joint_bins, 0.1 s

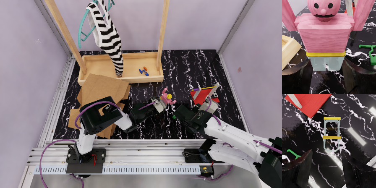R joints 44 58 31 -56 54 82, 188 -288 91, 62 -53 -58, -66 -75 -2, 55. L joints -59 117 40 75 -5 19, 282 -104 93, 59 -81 -3, -77 -55 -32, 54. Camera -118 7 853, 51 2 -86, 0 -100 -2

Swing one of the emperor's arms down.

125 127 141 121 122 123 142 127 128 128 128 127 132 40
